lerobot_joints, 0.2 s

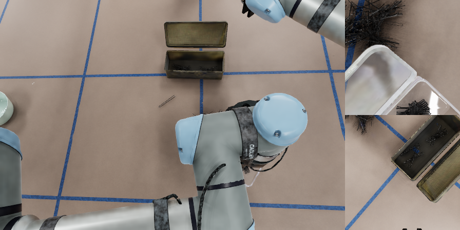R joints 52 -32 66 -93 123 -81, 678 -136 182, 0 0 -100, 78 63 0, 16. L joints -15 -151 -74 -90 -100 -93, 302 -120 40, 0 0 -100, 24 -97 0, 11. Camera 160 -4 706, 38 11 -92, 3 -99 -10
{"right_j1.pos": 51.6, "right_j2.pos": -31.9, "right_j3.pos": 66.1, "right_j4.pos": -92.5, "right_j5.pos": 123.2, "right_j6.pos": -80.7, "right_grip.pos": 18, "left_j1.pos": -15.3, "left_j2.pos": -151.3, "left_j3.pos": -73.7, "left_j4.pos": -90.2, "left_j5.pos": -99.8, "left_j6.pos": -93.3, "left_grip.pos": 13}

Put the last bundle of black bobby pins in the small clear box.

{"right_j1.pos": 51.6, "right_j2.pos": -31.9, "right_j3.pos": 66.1, "right_j4.pos": -92.5, "right_j5.pos": 123.2, "right_j6.pos": -80.7, "right_grip.pos": 18, "left_j1.pos": -15.2, "left_j2.pos": -151.3, "left_j3.pos": -72.9, "left_j4.pos": -91.1, "left_j5.pos": -99.8, "left_j6.pos": -93.4, "left_grip.pos": 30}
